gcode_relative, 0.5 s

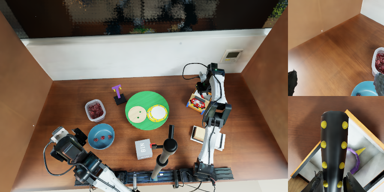R 506 -356 126, 21 4 -98, 9 -100 -2, 21. L 128 397 340, 57 69 -45, 77 -64 1, 90. Camera -106 41 1012, 55 0 -83, -3 -100 -2

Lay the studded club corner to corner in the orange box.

T1 G91 G1 X-4.5 Y-2.4 Z-1.5 A-0.2 B1.2 C-0.5 S0.0
